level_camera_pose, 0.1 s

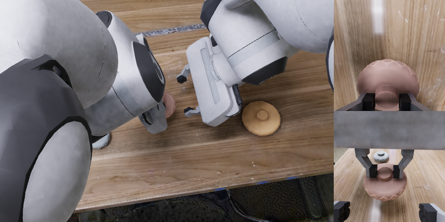R 43 703 426, -73 67 -13, -17 0 99, 77. L -16 704 413, 36 93 6, -17 1 99, 26. Camera 797, 0 88 48, 100 0 0
R511676357427567487483500599077 L496676353536593506483501599026

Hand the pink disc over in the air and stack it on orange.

R509676356427567487483500599078 L496676353536593506483501599021
